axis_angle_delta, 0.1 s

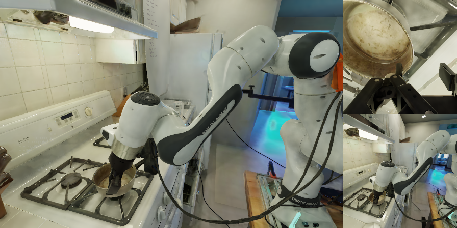R 633 271 106, 40 -2 -92, -46 86 -22, 52. Camera 322 636 520, 28 -90 -33, -95 -31 4

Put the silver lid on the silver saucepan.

position: -2.3 3.6 2.0; rotation: 0.24 0.46 -0.86 8.6; gripper: 5.2
